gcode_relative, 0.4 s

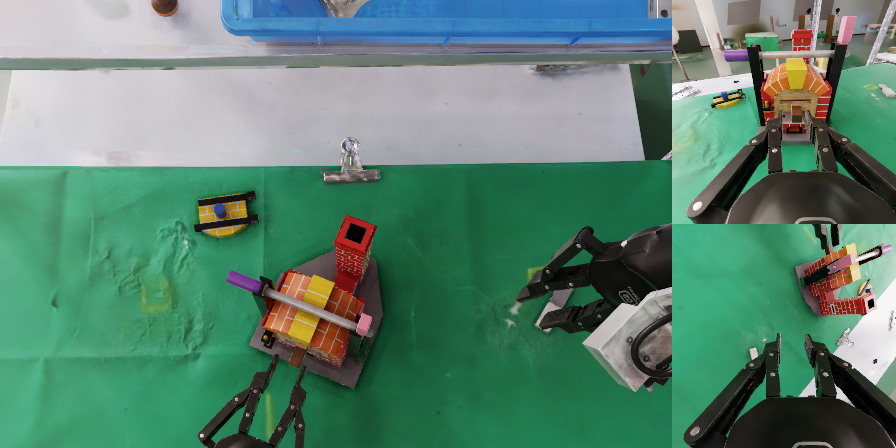R 413 -186 198, 0 46 -89, 62 70 36, 31. L 360 68 70, 92 -34 -18, -35 -94 0, 29. Camera 249 10 891, 33 1 -94, 2 -100 0

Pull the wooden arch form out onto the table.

T1 G91 G1 X0.0 Y0.0 Z0.0 A0.0 B0.0 C0.0 S31.6
T2 G91 G1 X10.6 Y-4.7 Z-2.4 A0.0 B0.0 C0.0 S29.9
